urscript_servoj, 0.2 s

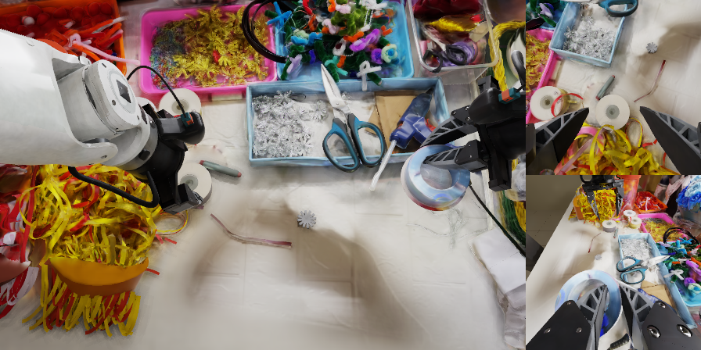R joints -54 -27 50 -84 21 6 78, 404 -233 143, 0 67 -74, 100 0 0, 17. L joints 153 64 -113 -105 -94 13 -8, 386 105 74, 11 -32 -94, -94 -34 0, 80. Camera 93 -20 812, 37 2 -93, 5 -100 0
servoj([-0.9375, -0.4761, 0.8759, -1.4748, 0.3703, 0.1057, 1.3605]) # right
rq_move(202) # right
servoj([2.6713, 1.1210, -1.9664, -1.8400, -1.6323, 0.2280, -0.1400]) # left
rq_move(0) # left

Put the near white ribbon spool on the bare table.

rq_move(255) # right
servoj([2.7320, 1.1335, -1.9620, -1.7957, -1.6176, 0.1996, -0.1303]) # left
